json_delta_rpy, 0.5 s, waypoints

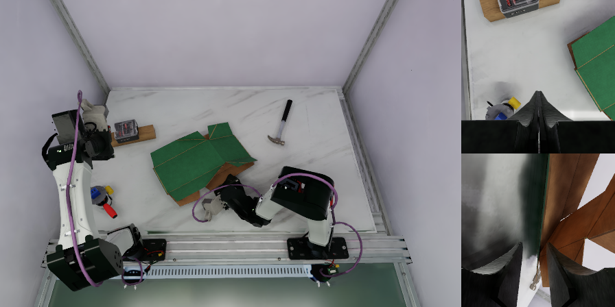R 257 -13 22, 74 43 -51, 41 30 86, 30. L 267 367 239, 70 0 -72, 0 -100 0, 0. Camera -184 -6 960, 51 -1 -86, -1 -100 0

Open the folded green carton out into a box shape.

{"right": {"position": {"x": 2.5, "y": 6.3, "z": 3.7}, "rotation": {"roll": 1.1, "pitch": 0.0, "yaw": 0.5}, "grip": 0.36}, "left": {"position": {"x": -0.3, "y": 0.9, "z": 0.2}, "rotation": {"roll": 0.1, "pitch": -0.2, "yaw": 0.7}}}
